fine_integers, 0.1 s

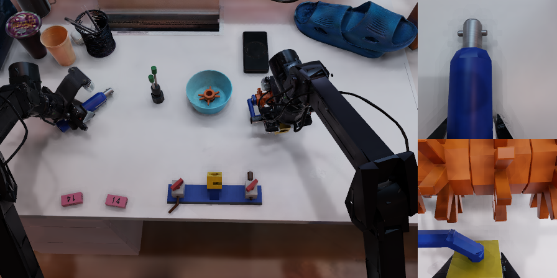R 470 -134 44, 16 4 -99, 23 -97 0, 34. L 515 367 12, 43 -38 -82, -66 -75 0, 31. Camera 17 -3 843, 46 5 -89, 5 -100 -3
46958,-13433,4365,-30930,-3659,-2585,3398,51505,36664,1198,26266,-9888,8352,3094

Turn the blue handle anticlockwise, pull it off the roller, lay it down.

46426,-13211,3199,-30907,-3529,-2193,2306,51337,36104,1196,26022,-9978,8299,2084
